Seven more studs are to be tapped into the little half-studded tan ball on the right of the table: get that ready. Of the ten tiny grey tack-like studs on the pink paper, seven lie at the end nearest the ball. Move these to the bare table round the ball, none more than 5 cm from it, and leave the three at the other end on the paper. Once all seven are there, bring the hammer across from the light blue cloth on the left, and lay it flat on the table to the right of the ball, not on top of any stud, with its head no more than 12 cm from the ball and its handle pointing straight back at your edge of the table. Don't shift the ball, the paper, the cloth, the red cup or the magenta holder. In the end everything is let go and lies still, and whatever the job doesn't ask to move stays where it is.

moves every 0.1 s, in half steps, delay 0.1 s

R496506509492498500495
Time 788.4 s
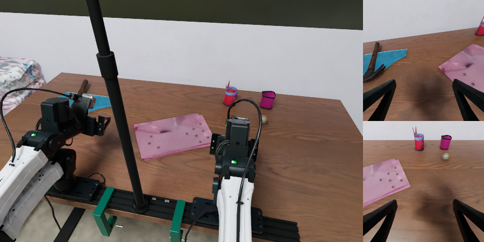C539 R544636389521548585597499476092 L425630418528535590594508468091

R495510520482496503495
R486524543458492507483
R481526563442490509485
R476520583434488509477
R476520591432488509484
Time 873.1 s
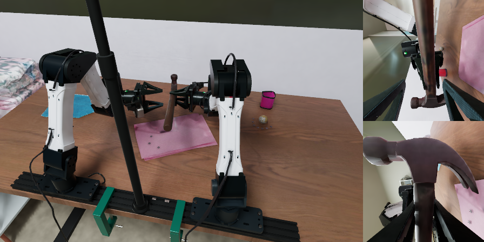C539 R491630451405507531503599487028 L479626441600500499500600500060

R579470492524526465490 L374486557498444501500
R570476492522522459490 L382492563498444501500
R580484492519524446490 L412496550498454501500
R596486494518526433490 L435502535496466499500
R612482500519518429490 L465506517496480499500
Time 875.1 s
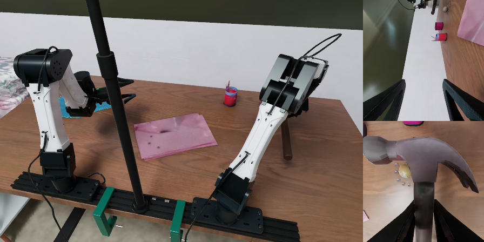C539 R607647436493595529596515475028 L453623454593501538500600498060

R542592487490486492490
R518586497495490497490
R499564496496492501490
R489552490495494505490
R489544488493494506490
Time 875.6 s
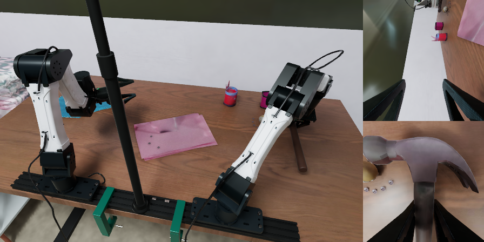C539 R616659434499596527597507479028 L453623454593501538500600499060

R489540490493496506490
R490534492495496505490
R490532492495496505490
R490530492493496506490
R492526492493496506490
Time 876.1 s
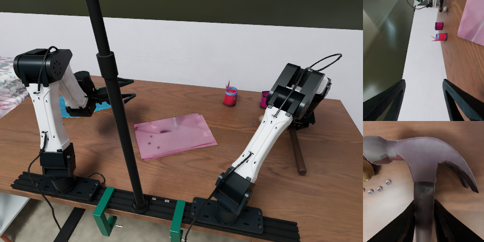C539 R616662434499596527598507479028 L453623454593501538500600499060

R492526492495496505490
R492524494495496505490
R492520494495496505490
R495512495
R498504499
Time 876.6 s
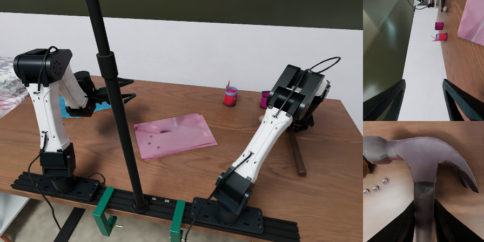C539 R615665433497597525598508481028 L453623454593500538500600499060

R501496502
R499496502
R501496502
R501496504
R501496504
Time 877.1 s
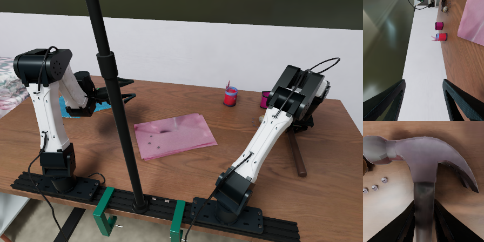C539 R615665433496597524598508481028 L453623454593500538500600499060

R501498504
R501498504
hold
R501498502502502499528
R501498502502500499528
R500498500500500500523
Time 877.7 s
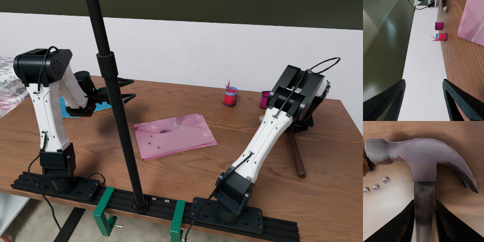C539 R615665434496597525598509482054 L453623454593500538500600499060

hold
R499504496
R498504494
R500490494
R502474491
R507430486
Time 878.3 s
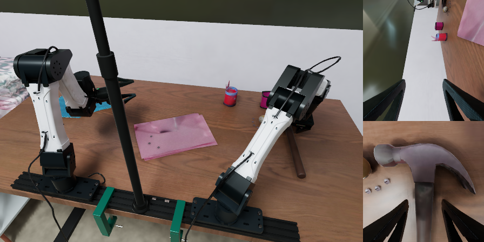C539 R615664433495597524598509481055 L453623454593500538500600499060

R511392479
R505364478506500492500
R496348478510500489500
R482376486510500489500
R476412494506498492500
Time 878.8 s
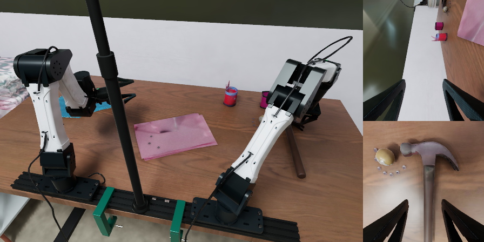C539 R613645428494597523597511480055 L453623454593500538500600499060

R480458495
R484490496
R490500501
R492500500
R492500500
R492500500
R492500500
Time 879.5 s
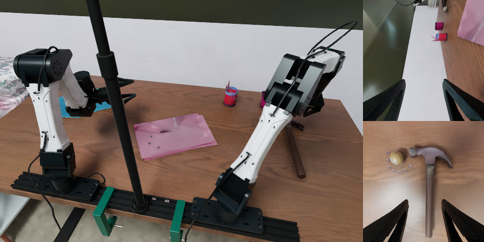C539 R611637428496597525598509481055 L453623454593500538500600499060

R494500500
R497500497
R499500496
R499500496
R499500496
hold
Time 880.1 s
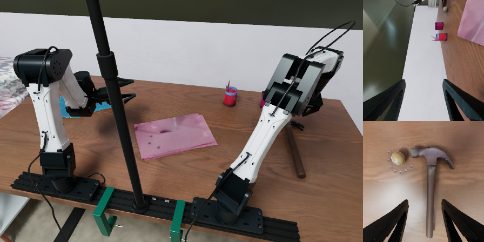C539 R610637428496597525598509481055 L453623454593500538500600499060

hold
hold
hold
hold
hold
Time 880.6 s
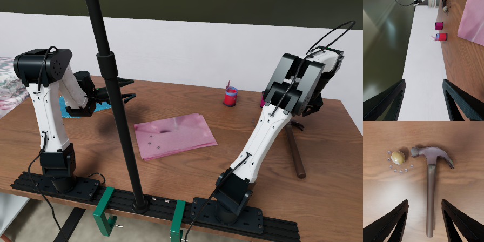C539 R610637428496597524598509481055 L453623454593500538500600499060

hold
hold
hold
hold
hold
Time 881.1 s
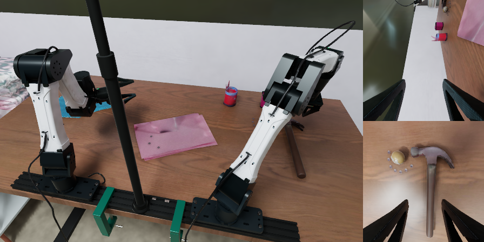C539 R610637428496597524598509481055 L453623454593500538500600499060

hold
hold
hold
hold
hold
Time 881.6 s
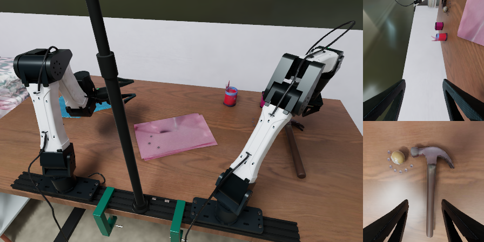C539 R610637428496597524598509481055 L453623454593500538500600499060

done
